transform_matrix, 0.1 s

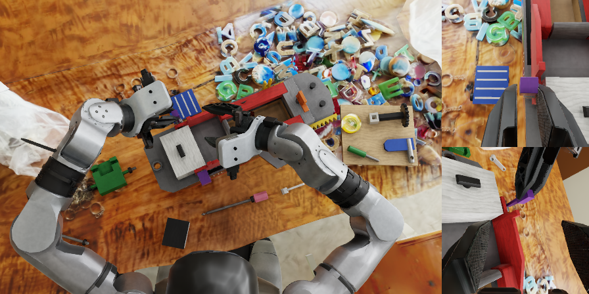R 318 28 156, 29 86 -41, 72 9 69, 60. L 343 97 132, 31 -63 -72, -90 -44 0, 13. Camera 117 -2 846, 23 1 -97, 4 -100 0
right matrix: -0.628 0.722 0.290 0.318 0.497 0.085 0.864 0.028 0.598 0.687 -0.412 0.156; gripper: 0.060
left matrix: 0.311 -0.900 0.305 0.343 -0.645 -0.436 -0.628 0.097 0.698 -0.002 -0.716 0.132; gripper: 0.013

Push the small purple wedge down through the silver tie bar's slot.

right matrix: -0.627 0.723 0.290 0.318 0.498 0.086 0.863 0.028 0.599 0.685 -0.414 0.156
left matrix: 0.322 -0.900 0.292 0.341 -0.649 -0.435 -0.624 0.097 0.689 0.012 -0.724 0.129; gripper: 0.000
